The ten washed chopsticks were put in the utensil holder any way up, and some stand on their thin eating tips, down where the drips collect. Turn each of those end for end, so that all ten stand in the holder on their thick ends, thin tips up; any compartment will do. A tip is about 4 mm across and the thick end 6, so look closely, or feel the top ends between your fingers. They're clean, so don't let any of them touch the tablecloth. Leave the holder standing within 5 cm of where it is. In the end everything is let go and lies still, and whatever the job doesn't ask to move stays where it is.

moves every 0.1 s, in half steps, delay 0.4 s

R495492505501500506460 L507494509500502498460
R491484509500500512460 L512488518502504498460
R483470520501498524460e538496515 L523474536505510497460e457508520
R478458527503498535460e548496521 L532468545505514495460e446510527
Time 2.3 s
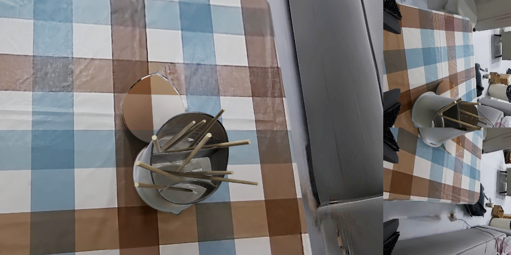C566 R609641251481560578597501523083e638551134 L500640244508558581600498492082e489552122

R474452531505496535475 L534460549505516495469
R474454529503498537485 L534460543505516493480
R477450533503498537494 L530462543507516493490
R477452533503498535500e521508523 L527468542505516493500
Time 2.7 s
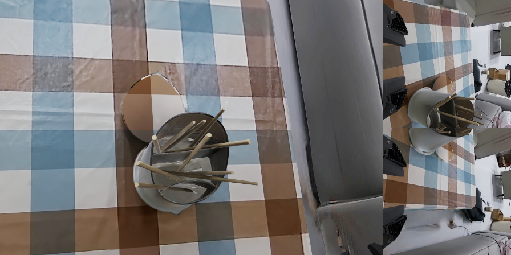C566 R606637253472556578596515523042e641551135 L503637248512558581599496488044e486553125

R475452533503498535500e523508525 L527472542505514493500
R474456529503496537500 L526474544507514495500
R474458529503498537500 L529482540505516495500
R480458530501498536500 L525488538505516495500
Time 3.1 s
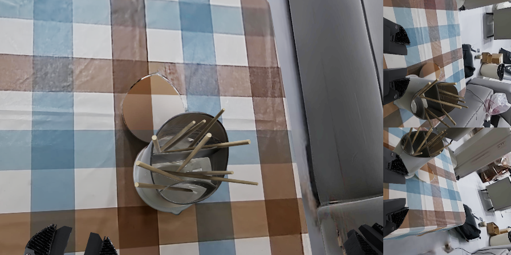C566 R600628259457545578588541525023e645552138 L510630256524554581597491476021e480556130

R476456529501498536500 L521490537505514495500
R478458531503498535500 L521492535505514493500
R476458529503498537500 L521494535505514493500
R476458529501500538500e502518531 L520498533505514495500
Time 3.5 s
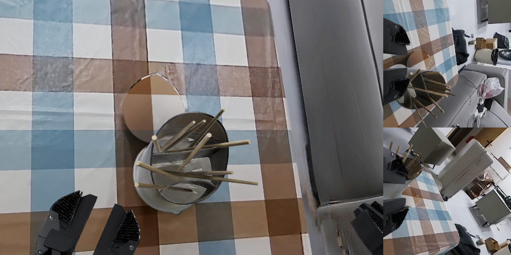C566 R593616266443527578570566528023e646555144 L516626265537549579593488464021e476560138

R476458529501500536500e502518533 L518498531505514495500
R472460526503496535500 L514498528505514495500
R484476516501498520500 L507500519503508496500
R486482514500500518500 L506500515503508496500
